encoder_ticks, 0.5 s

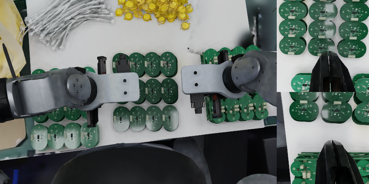R joints -54 -79 67 -28 35 33 40, 194 -126 54, -2 42 -91, 100 -1 -3, 0. L joints -75 58 -77 -34 -58 57 -13, 197 33 60, 5 -42 -91, -100 0 -5, 0. Camera 100 -2 726, 15 -1 -99, -6 -100 0
1439,1154,2813,1729,2448,2426,2508,0,1199,2707,1168,1656,1385,2695,1895,0

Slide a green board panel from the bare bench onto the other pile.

1401,1242,2801,1673,2494,2561,2435,0,1223,2832,1131,1614,1479,2603,1824,0
